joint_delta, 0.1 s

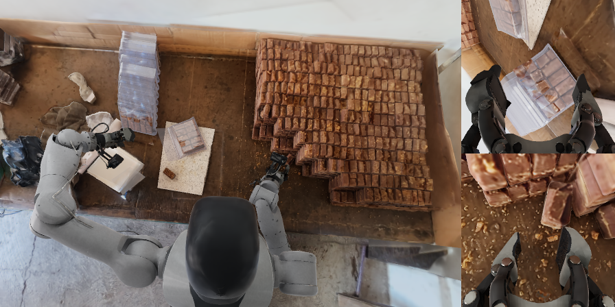R joints -92 -83 68 -124 -116 38 72, 405 -234 27, 70 -35 -62, -36 -93 13, 49. L joints 130 29 -96 -69 97 18 62, 446 447 141, 31 -62 -72, -32 65 -69, 86. Camera 143 -26 1290, 23 2 -97, 8 -100 0

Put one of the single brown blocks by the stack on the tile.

R505464508514466527515499 L500500500500500500500501
